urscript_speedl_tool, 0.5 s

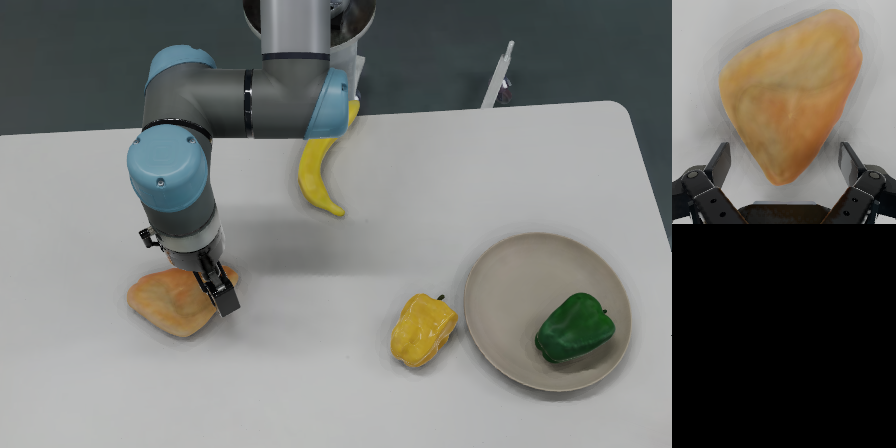R -159 945 401, 1 100 0, -54 0 84, 89. Camera 970, 1 89 46, 100 -1 0

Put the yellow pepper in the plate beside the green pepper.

speedl(in_tool([-0.003, -0.005, -0.057, -0.01, 0.00, -0.01]), a=5)
rq_move(0)
